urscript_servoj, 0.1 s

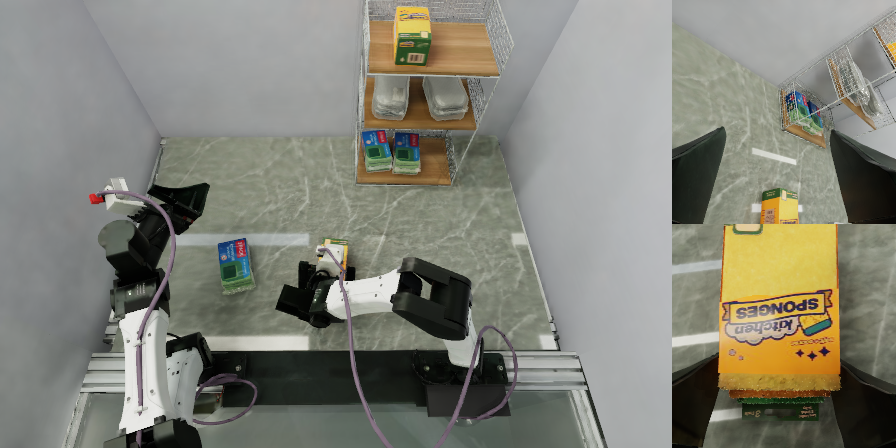R joints 74 113 64 -28 55 74, 219 10 34, 83 -11 -55, -13 -99 1, 84. L joints 17 39 35 2 26 -47, 295 296 311, 99 -15 -2, -8 -67 73, 85. Camera -170 0 974, 51 -1 -86, 0 -100 1
servoj([1.2829, 1.9674, 1.1154, -0.4917, 0.9680, 1.2885]) # right
rq_move(3) # right
servoj([0.2889, 0.6863, 0.6155, 0.0415, 0.4533, -0.8149]) # left
rq_move(0) # left

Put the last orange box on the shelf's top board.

servoj([1.3172, 1.9849, 1.0935, -0.4586, 1.0836, 1.3085]) # right
rq_move(0) # right
